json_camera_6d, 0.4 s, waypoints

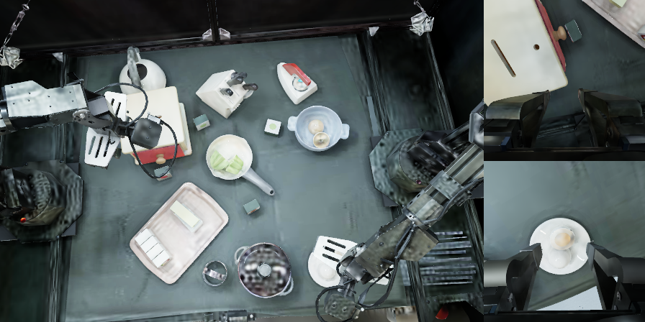R 224 213 802, 4 24 97, 92 37 -14, 49. L -269 -37 788, 0 28 96, -17 95 -27, 34. Camera 909, -1 -27 -96
{"right": {"position": [0.224, 0.213, 0.802], "rotation": [0.388, -0.898, 0.209, 0.921, 0.366, -0.135], "gripper": 0.049}, "left": {"position": [-0.269, -0.037, 0.788], "rotation": [0.985, 0.162, -0.051, -0.170, 0.946, -0.275], "gripper": 0.034}}

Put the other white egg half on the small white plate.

{"right": {"position": [0.229, 0.206, 0.796], "rotation": [0.386, -0.896, 0.222, 0.922, 0.365, -0.129], "gripper": 0.050}, "left": {"position": [-0.269, -0.037, 0.788], "rotation": [0.985, 0.163, -0.049, -0.170, 0.946, -0.275], "gripper": 0.033}}
